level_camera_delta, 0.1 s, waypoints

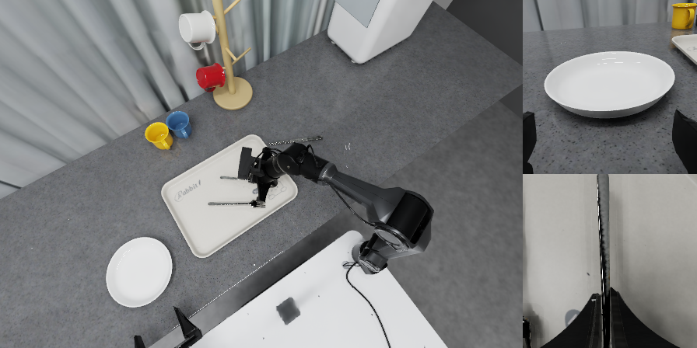R -30 715 253, -49 87 7, 11 -1 99, 5. L -259 704 -144, -56 16 82, 83 12 54, 100. Camera 760, 0 93 36, 100 0 0

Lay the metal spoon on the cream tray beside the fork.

R458501484502489503495
